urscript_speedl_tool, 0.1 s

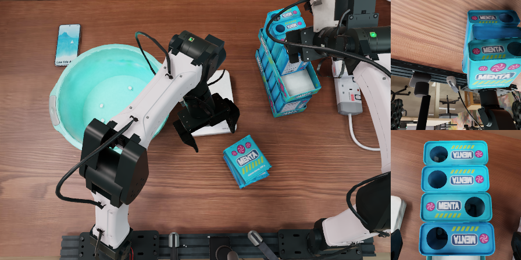R 241 663 427, -17 80 57, 96 1 28, 88. L 30 736 215, 29 84 -46, 88 -5 46, 88. Camera 903, -2 95 30, 100 2 0

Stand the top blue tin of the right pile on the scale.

speedl(in_tool([0.000, 0.000, 0.000, 0.00, 0.00, 0.00]), a=5) # right
rq_move(0) # right
speedl(in_tool([-0.062, 0.061, 0.111, 0.12, -0.05, -0.11]), a=5) # left
rq_move(0) # left
